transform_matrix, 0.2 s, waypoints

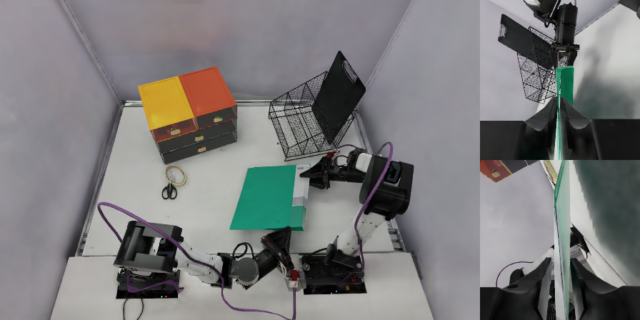R 295 -236 108, 28 90 -34, -41 -21 -89, 23. L 69 -141 192, 54 -84 3, -43 -30 -85, 2. Camera -162 9 970, 53 -1 -85, -2 -100 0
right matrix: 0.867 -0.415 0.277 0.295 -0.386 -0.208 0.899 -0.236 -0.315 -0.886 -0.340 0.108; gripper: 0.023
left matrix: -0.724 -0.429 0.540 0.069 -0.450 -0.301 -0.841 -0.141 0.523 -0.852 0.025 0.192; gripper: 0.002

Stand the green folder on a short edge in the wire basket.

right matrix: 0.882 -0.367 0.297 0.300 -0.386 -0.199 0.901 -0.235 -0.272 -0.909 -0.317 0.117; gripper: 0.021
left gripper: 0.000
